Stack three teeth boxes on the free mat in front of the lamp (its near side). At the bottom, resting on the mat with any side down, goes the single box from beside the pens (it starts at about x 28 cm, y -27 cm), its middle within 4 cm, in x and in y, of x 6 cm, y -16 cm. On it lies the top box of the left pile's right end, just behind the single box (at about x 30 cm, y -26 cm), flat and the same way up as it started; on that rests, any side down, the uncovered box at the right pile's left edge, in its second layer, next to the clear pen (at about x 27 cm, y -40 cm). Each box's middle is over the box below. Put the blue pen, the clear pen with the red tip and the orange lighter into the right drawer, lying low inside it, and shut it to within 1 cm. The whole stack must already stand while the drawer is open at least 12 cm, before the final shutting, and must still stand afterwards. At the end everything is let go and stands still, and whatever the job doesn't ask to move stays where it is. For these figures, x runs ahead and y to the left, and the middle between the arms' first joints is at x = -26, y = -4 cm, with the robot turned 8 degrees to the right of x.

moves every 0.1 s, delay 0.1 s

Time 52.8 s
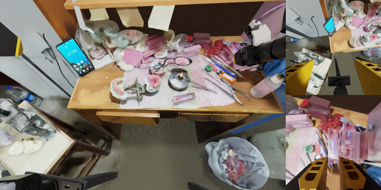C560 R592594349491582557598497521021 L425540308508589545599499484093

R497506497498500500504
R497506497
R497506497
R497506498498499500490
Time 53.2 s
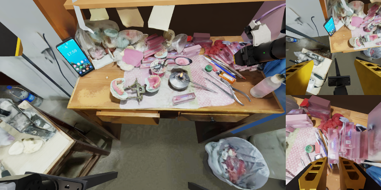C560 R592594349491582557598497521021 L425540308508589545599499484093

R498506498
R498505498498500500504
R498505498
R498504498
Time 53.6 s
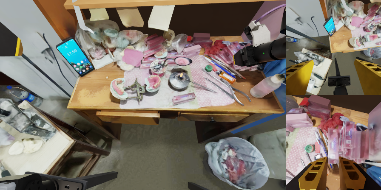C560 R592594349491582557598497521021 L425540308508589545599499484093

R498504498498500500490
R498504498
R498504499498500500504
R498503499
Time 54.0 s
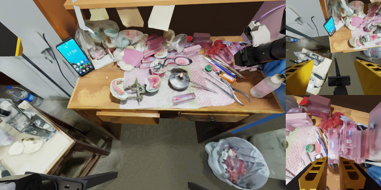C560 R592595349491582556598497521021 L425540308508589545599499484093

R498503500
R498502500499500500490
R499502500500500500504
hold
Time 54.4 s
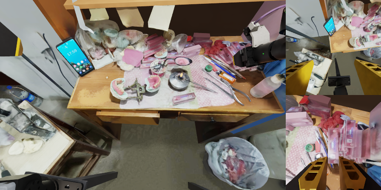C560 R592595348490583556598497521021 L425540308508589545599499484093

R499502500
R499501500
R499501501
hold
R499501501500500500490
R483495485500485500490
R466488468500470501504
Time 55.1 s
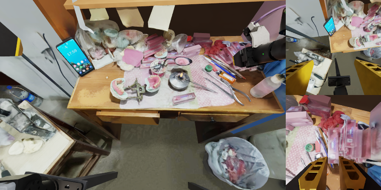C560 R592596348490583555597497522021 L425540308508589545599499484093

R449482450499453501500
R439467442502443502500
R436449446507439501500
R435444447509437501500
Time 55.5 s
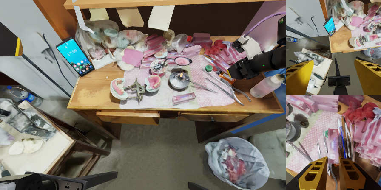C560 R577594333467585541578500562021 L425540308508589545599499484093

R442454447509440500490
R449460449510443500490
R458473445510447500504
R464483441509449500500
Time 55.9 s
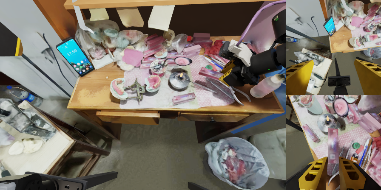C560 R561588319451584522534496594021 L425540308508589545599499484093

R467486444509453501500
R469490445507456501500
R472496463502468502500
R474501479498479503490
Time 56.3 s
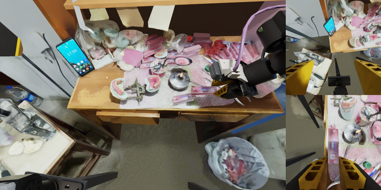C560 R553588307447585507496490599021 L425540308508589545599499484093

R478506489494488503490
R480512495492492503504
R488508500494496502500
R495501503499498500500
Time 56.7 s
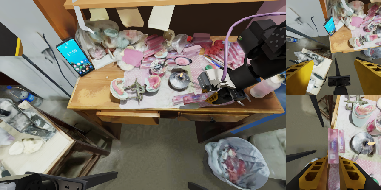C560 R546594304448585495483495598021 L425540308508589545599499484093

R498493504501499500490
R499491504501499501504
R499491504
R499493502
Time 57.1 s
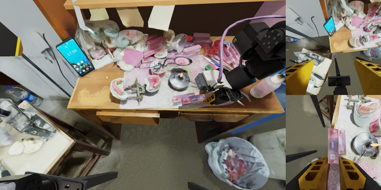C560 R546594305448585496483494598021 L425540308508589545599499484093

R499494501500499500490
R499494500
R499494500500500500504
R499494500
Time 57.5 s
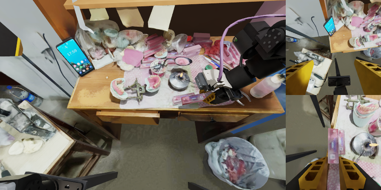C560 R546594305448585496483494598021 L425540308508589545599499484093

R499494501
R499494500
R499494500
R499494500
R499494501
R499494500
R494498510501498500500
R488502520503497500500
R486507523502497500490
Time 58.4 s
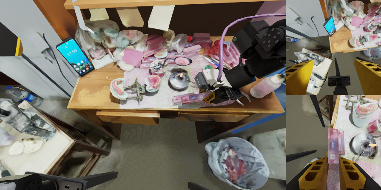C560 R545594308448585496481493598021 L425540308508589545599499484093

R487512520500497500490
R492512515499498500504
R495510512498499500500
R497507508
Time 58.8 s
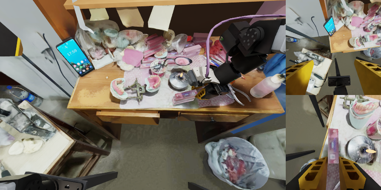C560 R542599312448585493479495598021 L425540308508589545599499484093

R498505505499500500490
R499503500498500500490
R500503497498500500504
R500502497
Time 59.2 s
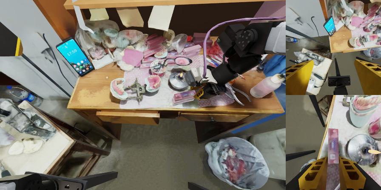C560 R542600312448585492479496598021 L425540308508589545599499484093

R500502497
R500502497498500500490
R500502497
R500502497498500500504
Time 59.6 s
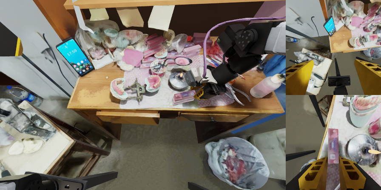C560 R542600312448585492479496598021 L425540308508589545599499484093

R500502497
R500502497
R500502497498500500490
R500502497
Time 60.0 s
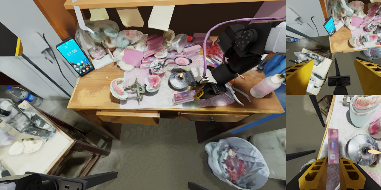C560 R542600312448585492479496598021 L425540308508589545599499484093

R500502497498500500504
R500502497
R499502497
R500502497499500500490
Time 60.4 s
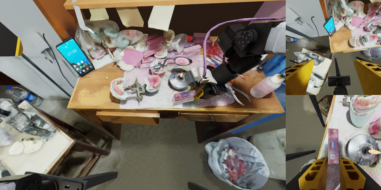C560 R542601312448585492479496598021 L425540308508589545599499484093

R500501498499500500523
R500500499500500500523
R500500499500500500516
hold
R500498499
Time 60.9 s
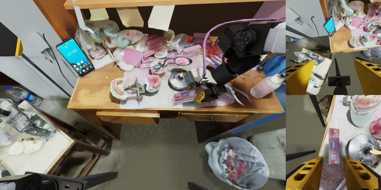C560 R542601312448585492479497598043 L425540308508589545599499484093

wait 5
R500498500
R500497501
R500497501
R500497501
R500497501
R500497501
R500497501
R500483502505500501500
R499470503509500501500
R499464505510502502500
R499460506511504502500
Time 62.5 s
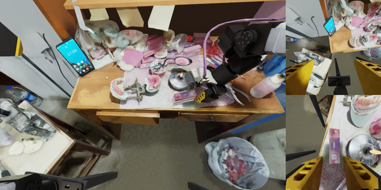C560 R542598312448585494479494598043 L425540308508589545599499484093

R511469503504518502505
R524480499498532502505
R534488499498550505500
R540488506503563506500
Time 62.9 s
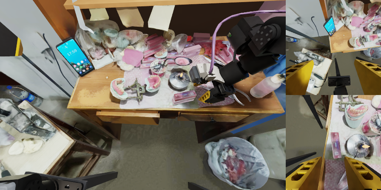C560 R545594307447585502501499600048 L425540308508589545599499484093

R538491503507571506500
R533492502510573505500
R535496500512575505500
R539498500512578505500
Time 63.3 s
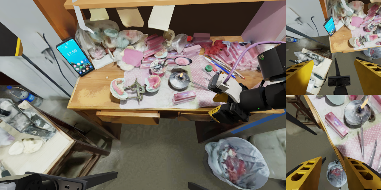C560 R557598296459586530564503577048 L425540308508589545599499484093

R535495508516576507500
R531491515520574509500
R526510522519564508500
R524531523517555506500
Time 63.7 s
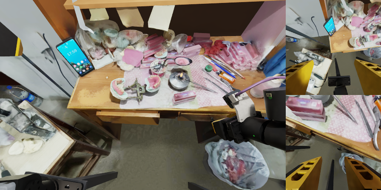C560 R564606289485585551597503524048 L425540308508589545599499484093

R518536524512539503500
R511530525510525501500
R501507543516511502500
R495497553518502503500
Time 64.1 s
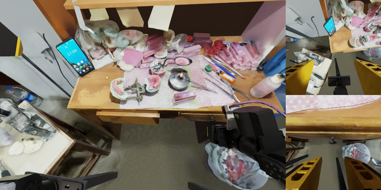C560 R568624287500588547600502496048 L425540308508589545599499484093

R497499546514500501500
R499502540511500500500
R500499530509501500500
R500496521507501500500
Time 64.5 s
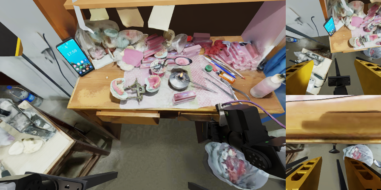C560 R567630291500589546600501497048 L425540308508589545599499484093

R499490521508501500500
R499488523509501500500
R499488523509501500500
R500488523509502500500
R500488522509502501500
R500488522509502500500
R500488522509501500500
R500488522509501500500
R500488522509502500500
R500488522509501500500
R500488522509501500500
R500488522509502500500
R500488522509501500500
R500500500500500500500
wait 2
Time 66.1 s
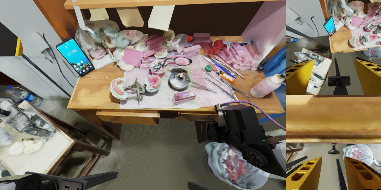C560 R567631290501589545600501497048 L425540308508589545599499484093

R501499503
R501497505
R501496506501500500500
R501496507
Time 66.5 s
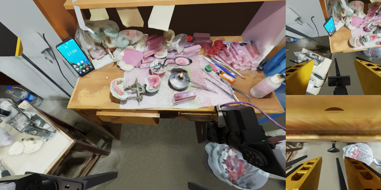C560 R567631290501590544600501497048 L425540308508589545599499484093

R500495508
R499494510
R499493512
R499493513503500500500
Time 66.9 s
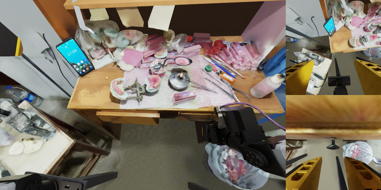C560 R567632288501591542600501497048 L425540308508589545599499484093

R499492513504500500500
R498492514504500500500
R499492514504500501500
R499492514505500501500
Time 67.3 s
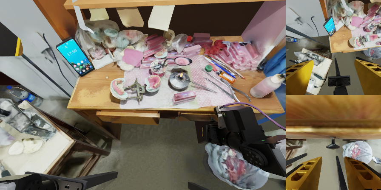C560 R567632288501591541600500497048 L425540308508589545599499484093

R499492515505500501500
R499492515505500500500
R499492515505500500500
R499492515505500500500
R499492515505500500500
R499492515505500500500
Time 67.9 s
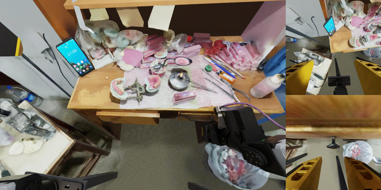C560 R567632288500591541600501497048 L425540308508589545599499484093

R499493513505500500500
R500495509503500500500
R501496506
R501496506
